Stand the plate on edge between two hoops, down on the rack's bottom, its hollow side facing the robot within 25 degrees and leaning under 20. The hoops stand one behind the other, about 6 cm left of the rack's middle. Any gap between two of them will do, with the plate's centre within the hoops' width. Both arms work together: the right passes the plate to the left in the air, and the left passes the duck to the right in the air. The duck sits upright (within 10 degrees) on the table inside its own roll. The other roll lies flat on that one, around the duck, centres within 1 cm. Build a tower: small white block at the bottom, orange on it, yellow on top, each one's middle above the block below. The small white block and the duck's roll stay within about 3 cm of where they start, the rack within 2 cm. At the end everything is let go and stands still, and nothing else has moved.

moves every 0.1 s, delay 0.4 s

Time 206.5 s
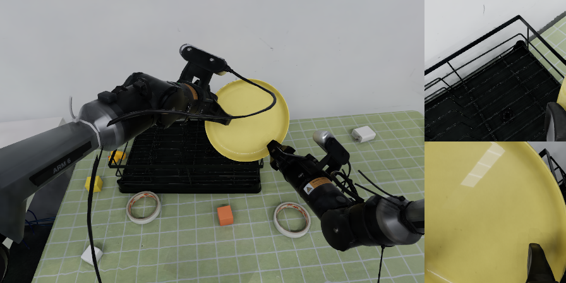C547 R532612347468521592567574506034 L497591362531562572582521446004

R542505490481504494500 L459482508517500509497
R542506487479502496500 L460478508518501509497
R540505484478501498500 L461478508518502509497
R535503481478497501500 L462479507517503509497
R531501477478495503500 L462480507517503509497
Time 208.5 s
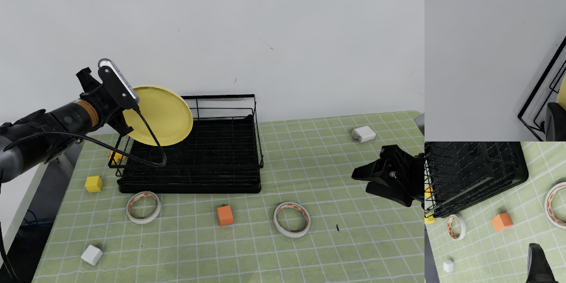C547 R562605319444568547568570478034 L451588369525533591546579459004

R494494493499496505500 L498507502
R495494494499496505500 L498506502
R496496496499497504500 L498504501
R497497498499499503500 L498501501
R497498499499500503500 L498499502
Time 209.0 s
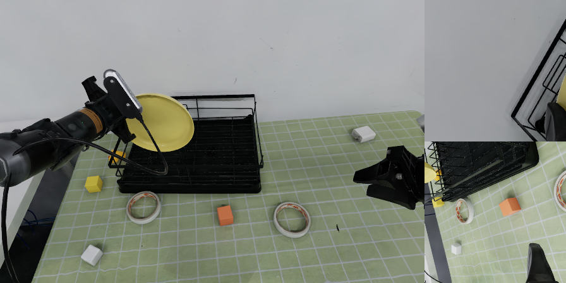C547 R560603316438566542565573481034 L451592369525534591545579458004

R498498499 L499499502
R498499499 L499499502
R498499500 L499499502
L499499501
hold
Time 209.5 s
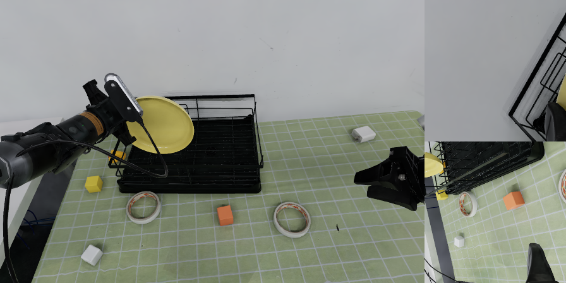C547 R560602315436565541564574483034 L450594369525534591545579458004

hold
hold
hold
hold
hold
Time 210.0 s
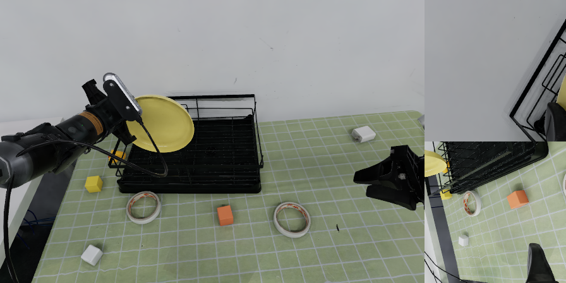C547 R559601315435564541563575482034 L450593369525533591547578459004

L499505499502500500497
L499511498503500500497
L499516498
L499517499
L499519499
L500521499
L500528500
L500532501
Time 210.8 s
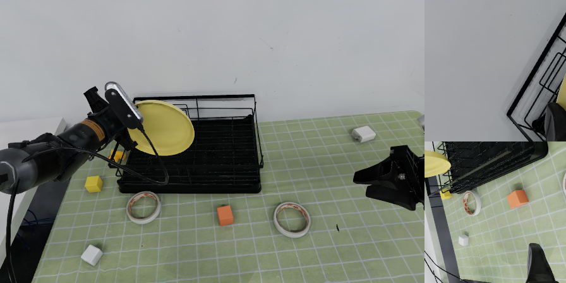C547 R559602315435564541563575482034 L450598368526531592547579460004

L501531501
L501519500
L501514500
L502512500
L502514500
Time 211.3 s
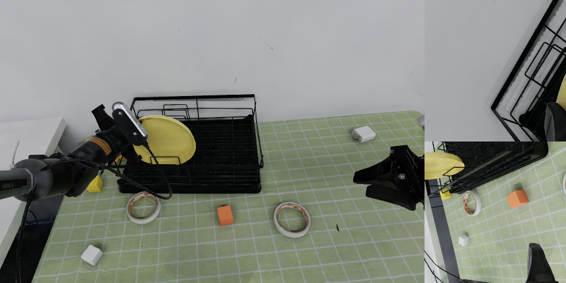C547 R559602315435564541563575482034 L450611368525532591547579460004

L502513500
L502510500
L502508500
L502508500
L503508500
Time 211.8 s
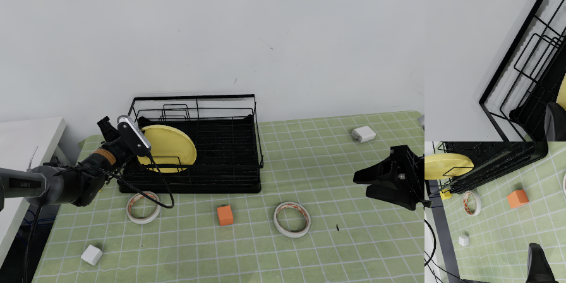C547 R559602315435564541563576482034 L449617368525531592547579460004

L502507500
L502504500
L503501499
L503501499
L503501499
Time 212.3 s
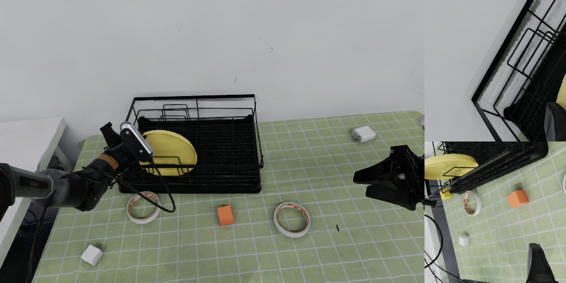C547 R559602315435564541563576482034 L449621368525531592547579460004

L503501499
L503501499
L502501500
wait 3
R509512499500499492512 L501501500500500500540
R519523498500499484512 L501501500500500500540
R527531498501498477506 L500501500500500501539
R531535497502498474500 L500503499499500501519
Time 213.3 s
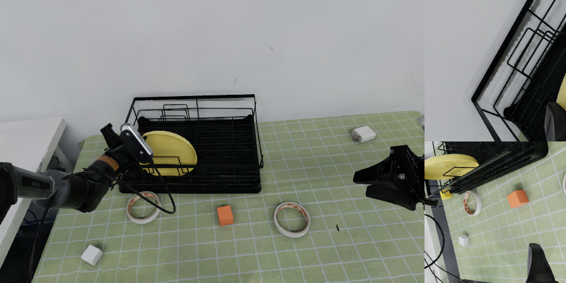C547 R559602315435564541563576482034 L449621368525530592547579461004

R531533497503496474500 L500503499499500501506
R531530498504495474500 L500502499
R531525500505493474500 L496498487
R531522501506492474500 L492493474
R529518503506491474500 L482488475499496502500
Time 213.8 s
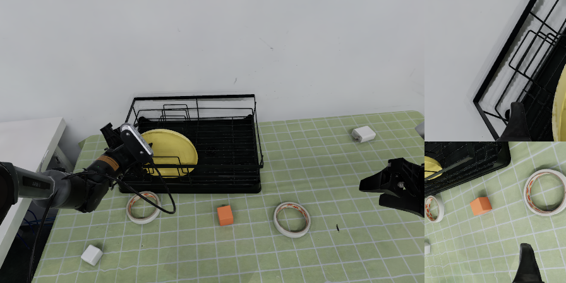C547 R568611315452578540580558484046 L450620368526529592547580462053

R527515505507491474500 L473481484501493503500
R525512507508489475500 L466483500501490504500
R524509509508489476500 L461488511499488505500
R521506511509488478500 L459492518497486505500
R518504512509487478500 L458490521498486505500
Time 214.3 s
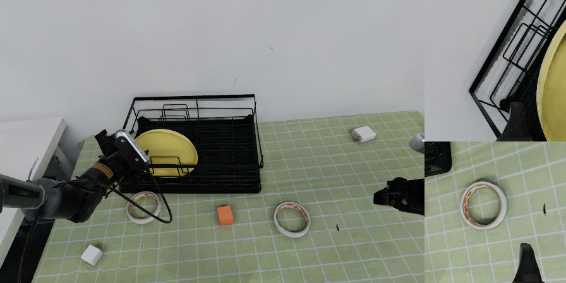C547 R579618316475587543595530496046 L446619362523531592547580462053

R514501514510486479500 L457492520497486504500
R511499515510485479500 L456497519495486504500
R507497516511484480500 L456503517493485503500
R503496517511483481500 L456506516492485502500
R499495518511482483500 L456510514490485500500
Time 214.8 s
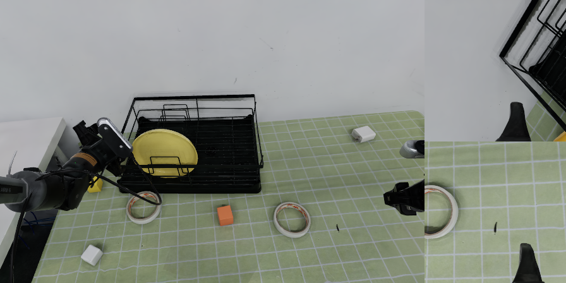C547 R587620320492586551599501513046 L431615368505534594548582468053

R495493518511482484500 L456512512489486499500
R490492518511480484500 L458516510487486497500
R487492517512479485500 L460520508486487495500
R483492516512479486500 L463525506485488492500
R480492516512478486500 L466529505484489490500
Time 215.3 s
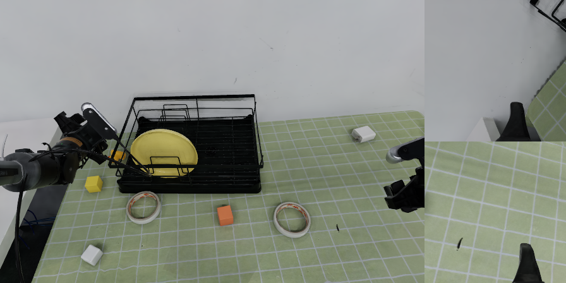C547 R588618327500579561592476532046 L414618375486544589552579469053

R476492514511477487500 L472533503483492488500
R473492513511477488500 L477535501483493485500
R469492511511476489500 L485536500484496482500
R467493509511476490500 L492535500485500481500
R464494506510475492500 L500532501487502479500
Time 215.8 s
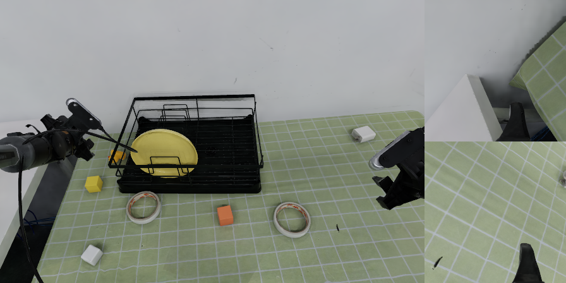C547 R582615334495570572574455549046 L400629378478563574565566463053

R462494504510475493500 L506530501488504478500
R459495500509475494500 L510526501491505477500
R457496497509475495500 L513523501493507477500
R456497494508475495500 L516518502496508477500
R456498491508474495500 L517514503498510477500
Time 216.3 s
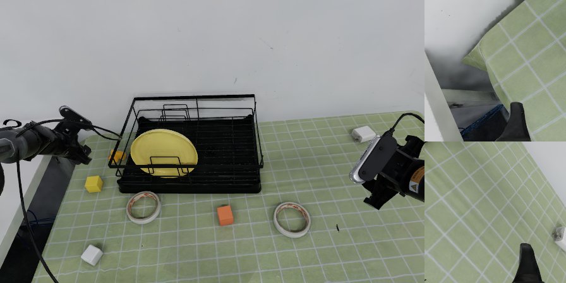C547 R570612338480561577549439562046 L397643378495580560581538455053

R456499488508473496500 L518509503500510477500
R455500485507472496500 L518506503502511477500
R455501481506472497500 L517501503505511477500
R455502478506472498500 L517498503507512477500
R456501475505473499500 L515495503508512478500
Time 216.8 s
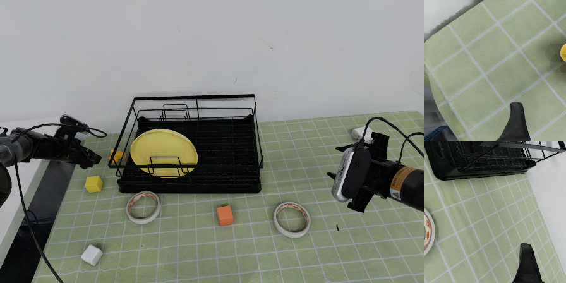C547 R554611336460555573525430567046 L403652380526580554584509446053

R457502472504473500500 L514492503510512479500
R459503468504472500500 L510492501507509485500
R460503466503472500500 L506491499504505492500
R463503463503472500500 L503491499502503496500
R465504461502472500500 L501492499502502498500
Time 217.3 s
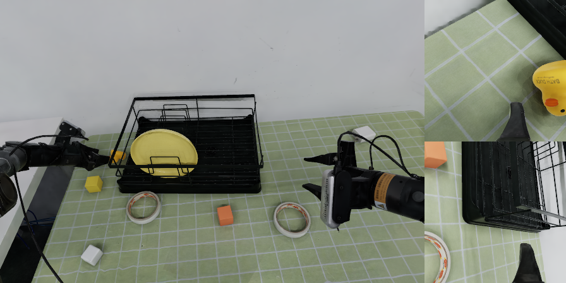C547 R537612329439552559499424565046 L409654382555563555576490436053

R468503459502472501500 L501492499502502498500
R470503458501472501500 L501493498
R479501469501480501500 L500494498
R483501471500481501500 L500496499
R485501471500482501500 L500497500
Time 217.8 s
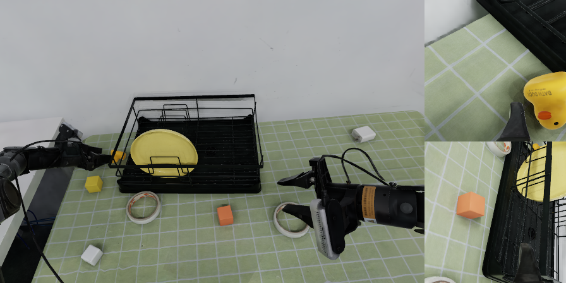C547 R524614316422551536476423559046 L410653382560558555573488433053

R486501470500482502500 L500497501
R490500476500487502500 L500498501
R491499479500488502500
R492500479499489501500
R493500479499489501500
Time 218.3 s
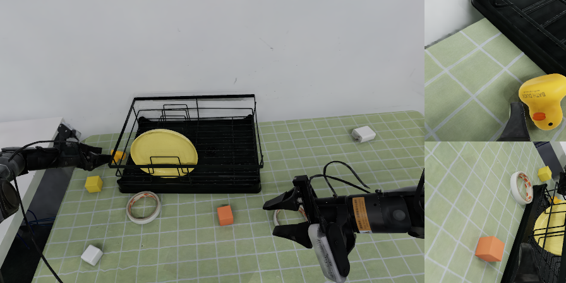C547 R518615305416551516463423552046 L410652382562556555572487432053

R494500481499489501500
R494499483499490501500
R494499483499491501500
R494499483499491501500
R495500484498492501500
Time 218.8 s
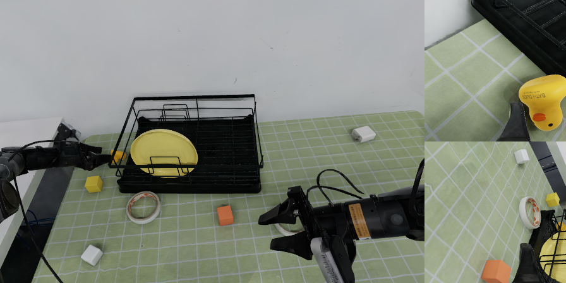C547 R516616299414551506458423548046 L410652382562556555572487432053

R496499487498494501500
R497499489499495501500
R498498491499496502500
R498498492499497502500
R498498492499497501500
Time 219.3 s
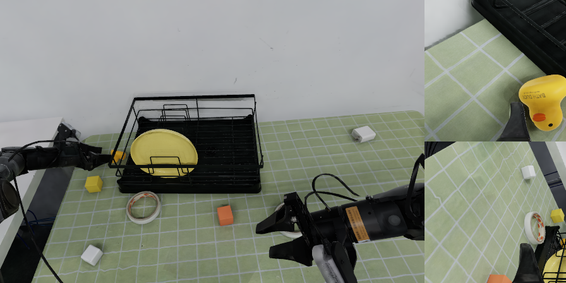C547 R514616296414551500455423545046 L410652382562556555572487432053

R498499492499497501500
R499499494
R499500495
R500501496
R500501498
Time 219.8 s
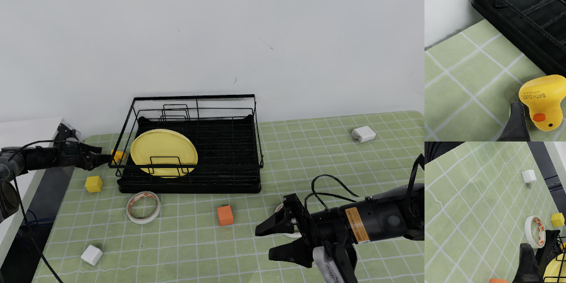C547 R514616295413550498455423544046 L410652382562556555572487432053

hold
hold
hold
L506505505
L511511509
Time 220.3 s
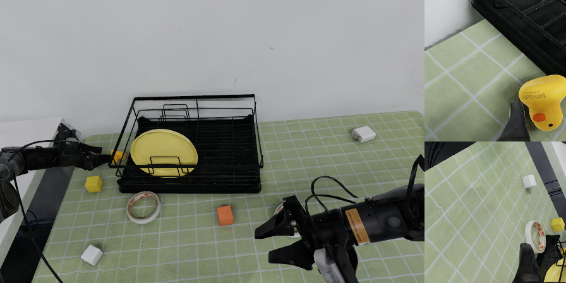C547 R514616294413549497454423544046 L410652382562556555572487432053

L510512509
L512517508
L512520507497499500500
L510519507497498499500
L507516505497498499500
L506515504498498499500
L505515504
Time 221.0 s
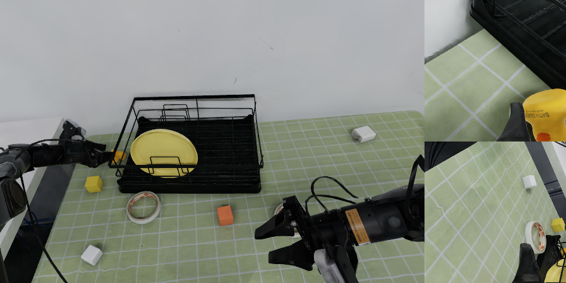C547 R514616294413549497454423544046 L414653385562556555571489431053

L505515504
L505516504
L506516504
L505514503
L503512501
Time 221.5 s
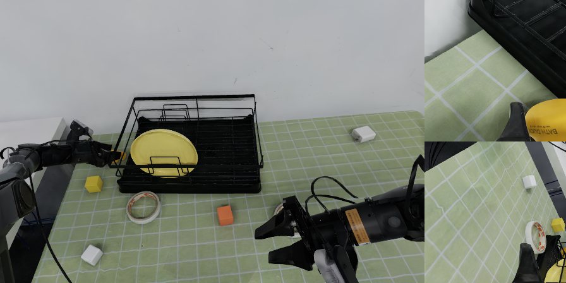C547 R514616294413549497454423544046 L416655387562556556572489431053

L502510500
L501510500
L500510500
L500510500
L500508499
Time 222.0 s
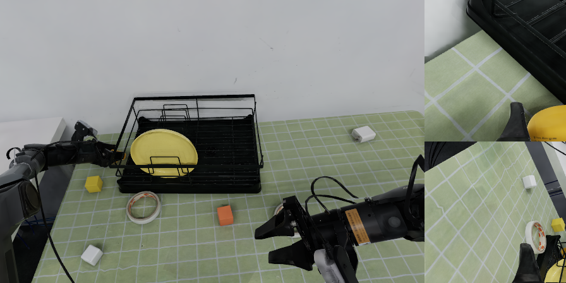C547 R514616294413549497454423544046 L418657388562556555572489431053

L500505499
L501502500
L501502500
hold
hold
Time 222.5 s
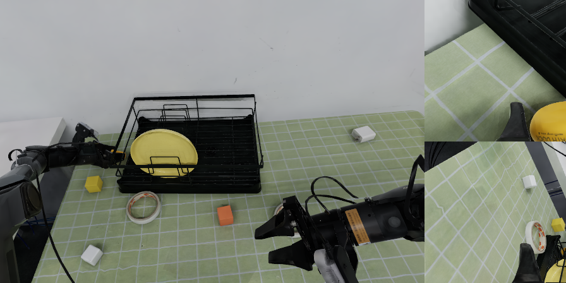C547 R514616294413549497454423544046 L417659389561556556573488432053

hold
hold
hold
L500499500500500500487
L500499500500500500487
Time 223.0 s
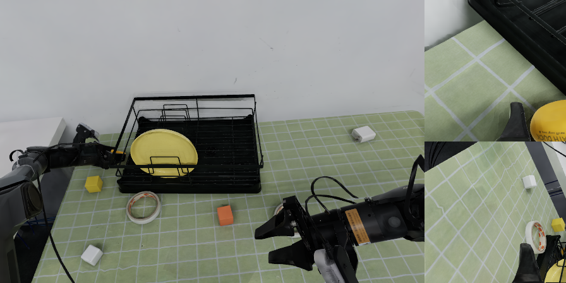C547 R514616294413549497454423544046 L418660388561556555573487433053

L500499500500500500494
hold
hold
hold
L493497502500498500500
L487496504500496500500
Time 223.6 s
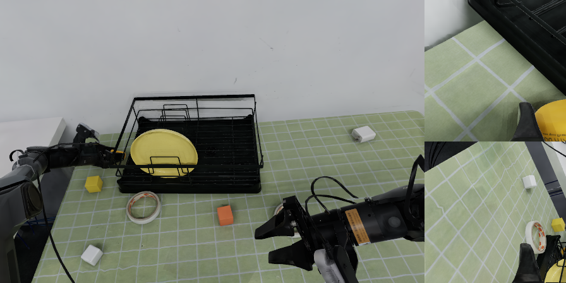C547 R514616294413549497454423544046 L418659388561556555573487433041

L485495505500495501500
L485497504500495501500
L485501503500496501500
L486502502500496501500
L486503502500496501500
L486505501499496500500
L486505502499496500500
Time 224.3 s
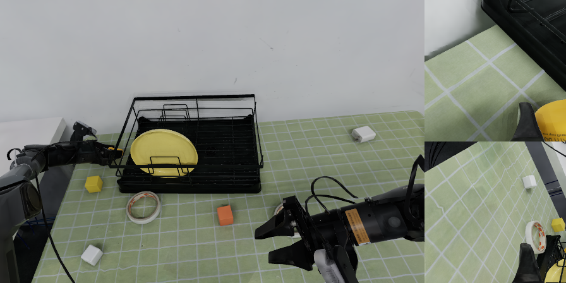C547 R514616294413549497454423544046 L415658391559556558576487436041

L488504501499497500500
L491504500
L494503499
L495503498
L495504497
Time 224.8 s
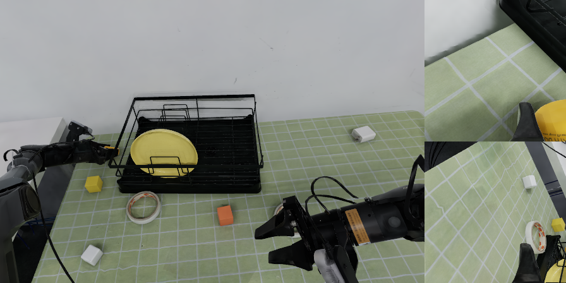C547 R514616294413549497454423544046 L411658392556556561579487440041

L495504497
L496503498
L498503498
L499502499
hold
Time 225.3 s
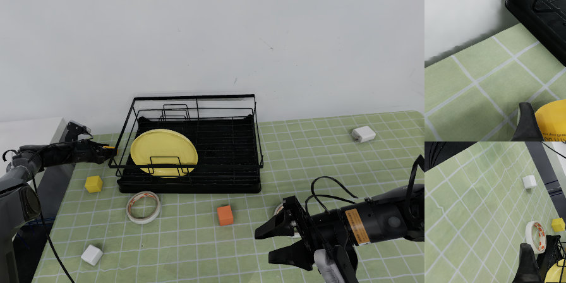C547 R514616294413549497454423544046 L410658392556556561579487440041

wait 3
L500500500494495501523
L501499501488491502523
L502497502484488503512
L504492504483487503500
L506490504482487503500
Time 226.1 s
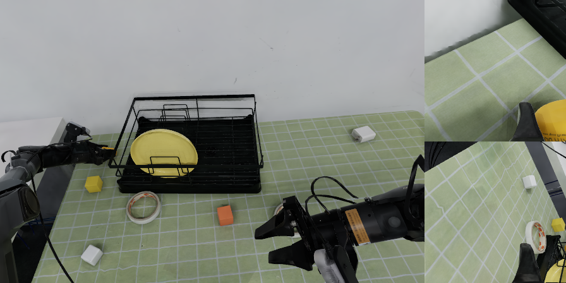C547 R514616294413549497454423544046 L409660391555558561580486441052

L504491504482486503500
L503491503489490502500
L502491502495495501500
L503492502
L502492502
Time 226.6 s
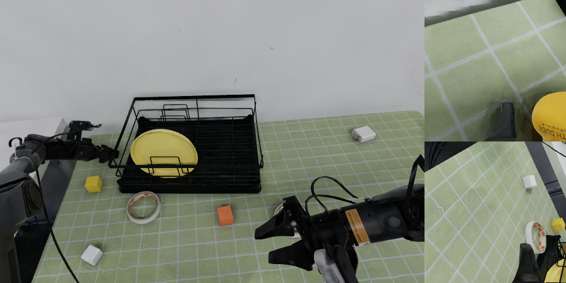C547 R514616294413549497454423544046 L409661392542574552589477461064

L502491503
L502491503
L502492502
L502493502
L502495501
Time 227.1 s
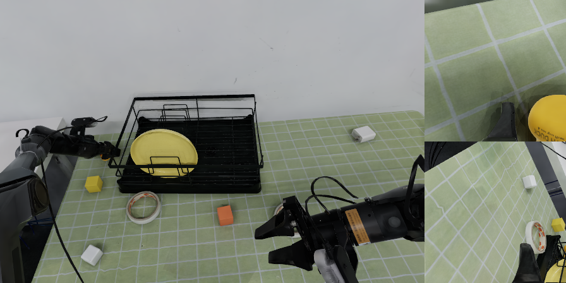C547 R514616294413549497454423544046 L409661392539577550591476466064

L502498500
hold
hold
hold
hold
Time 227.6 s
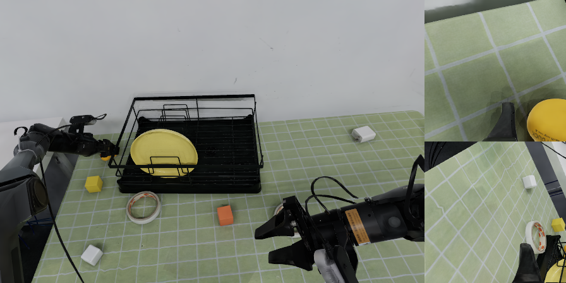C547 R514616294413549497454423544046 L409659392539577551591477466064

R494500512504500500500 L500501500499500500464
R488500524507500500500 L500501500500500500464
R483499536511500501500 L500501500500500500479
R480498544513501501500 L500502500500500500492
R481497541512501501500 L500502500500500500492
R482497540512502501500 L500495500500500500492
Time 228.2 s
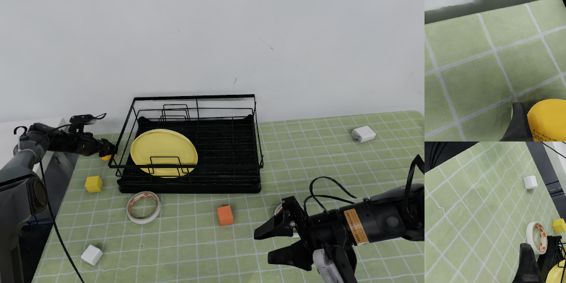C547 R512616295413550496454423543046 L409658392539577551591476466038

R482497540512502501500 L500488499
R480500538511502501500 L498476496499500499490
R477502534510501501500 L496467492498499498490
R478503526508501501500 L491466484496498497490
R481503519506501501500 L485468478495498496490
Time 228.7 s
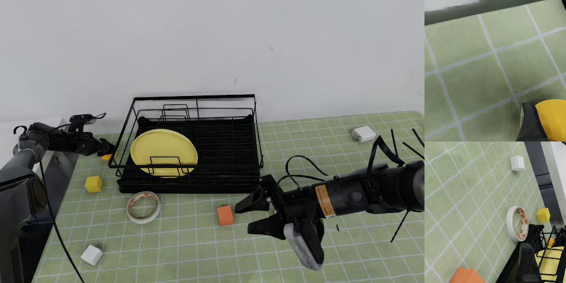C547 R505617310413549503454417531046 L409658393539577551591476466038

R488500512504502501500 L481474470493497494490
R494497509503502501500 L480477464492496492490
R498496507 L483481464491496492490
R498495506 L490482463491496492490
R499496506 L495482462491496491490
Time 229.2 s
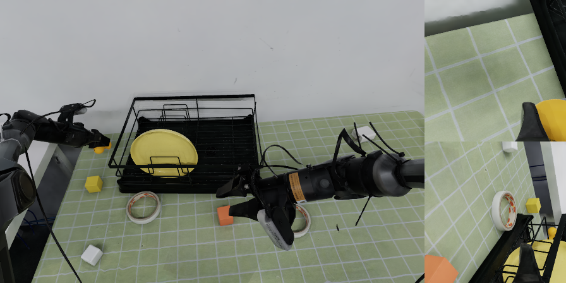C547 R497620318413548507455414525046 L407644387542577548590471468037

R499496506 L503484460491496490490
R499496505 L507486460491495490490
R499497503 L514489461491495490490
R500499502 L520491462491495489490
L522492464492495490490
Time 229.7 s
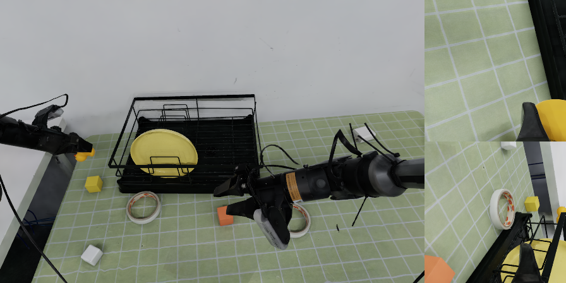C547 R496620319412548508455414524046 L403636372548578540588458477037

L525495466492495490490
L528496468492495490490
L527498471493495491490
L530499474493495492490
L532501476493494492490
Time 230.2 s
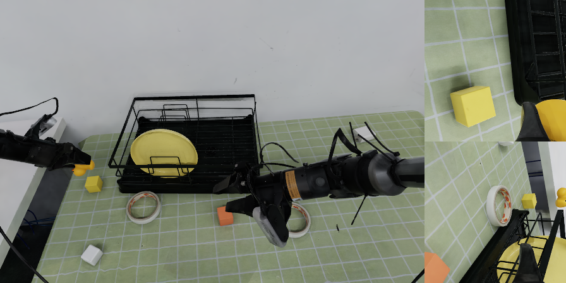C547 R496619320412547509456413523046 L412633357556576534583445487037

L534502478493495492490
L535502479493495492490
L536503480493495493490
L535503481493495493490
L536503483493495493490
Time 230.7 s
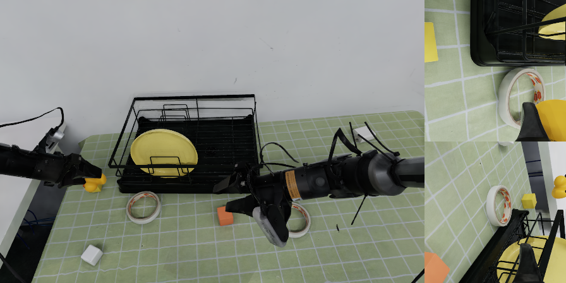C547 R496619320412547509456413523046 L425632345563572529576435499037

L538504484493495492490
L537504485494495493490
L538504485493495493490
L539503486493495493490
L539503487493495493490
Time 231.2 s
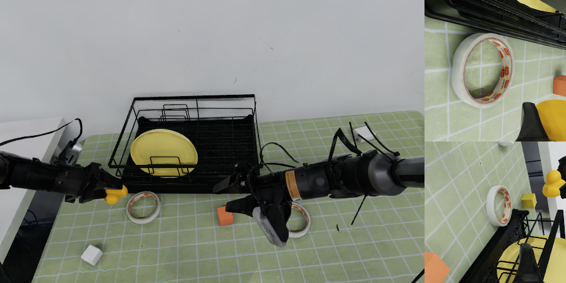C547 R496619320412547509456413523046 L440633336569569524569428509037

L540502488492494492490
L541502489492494492490
L539501490492494492490
L540499491491495491490
L541498493491494491490
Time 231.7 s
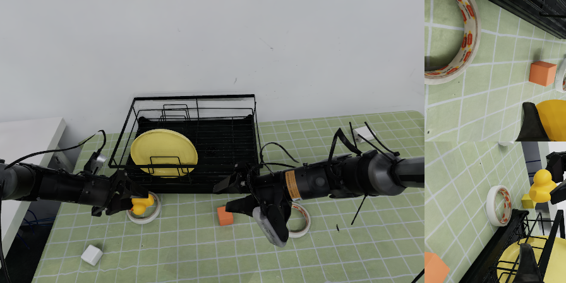C547 R496619320412547509456413523046 L457634330574564521561423520037

L540497494490494491490
L537495496490494491490
L531494499491495491490
L526494500492495492490
L517496500494497494490
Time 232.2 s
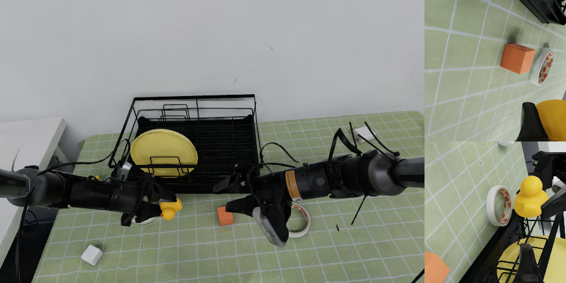C547 R496619320412547509456413523046 L474634327580557519550419532037

L513496501494497495490
L511495501494498495490
L511493502494498494490
L511493503495498494490
L510493504495498495490
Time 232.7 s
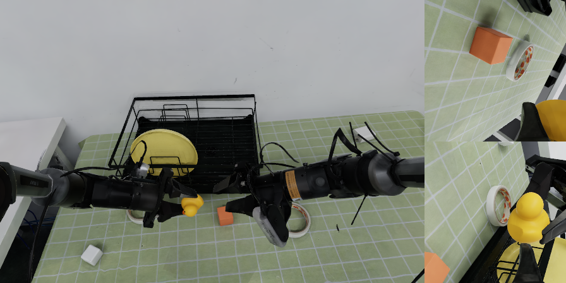C547 R496619320412547509456413523046 L483631328583552519542419541037

L509494504496498495490
L509494503496499495490
L508495503496499495490
L506497502497499496490
L504499502498500497490
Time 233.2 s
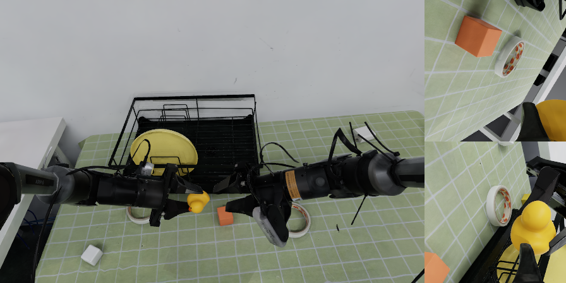C547 R496619320412547509456413523046 L487629329585550518537420547037

L503500501
L502501501
L502501500
L502501500
hold
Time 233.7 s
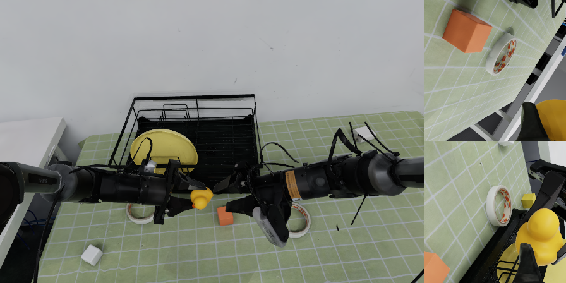C547 R496619320412547509456413523046 L488627329586548518534420549037

hold
hold
hold
hold
R491504501498499500500
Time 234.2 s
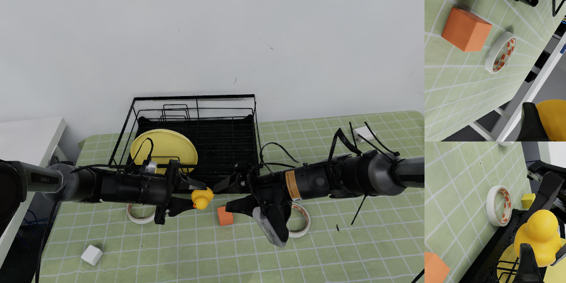C547 R496619320412547509456413523046 L488628329587547517533420550037

R483508503497498500500
R480510503497498500500
R487508501497499500500
R490507501
R490506502
R490506503
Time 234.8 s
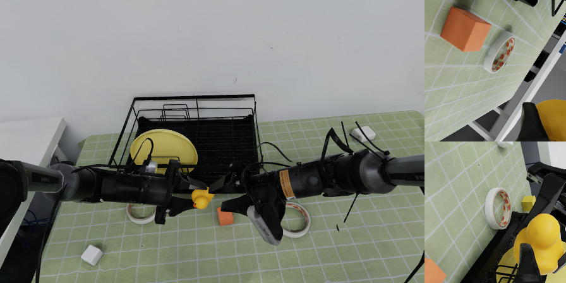C547 R492621321412547507456414524046 L489628329587546517533420550037

R491506502
R492506502
R493505502
R493505503
R494504502
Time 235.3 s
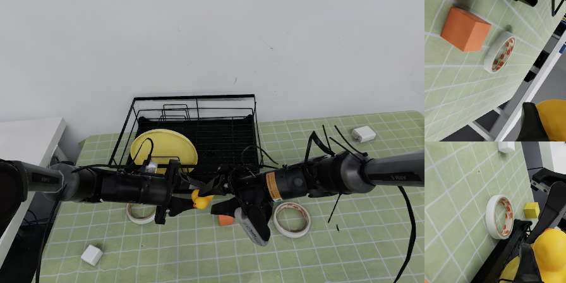C547 R487623321412547505456414525046 L489628329587546517533420550037

R497503502
R499502502
R500501502
R500501502
hold
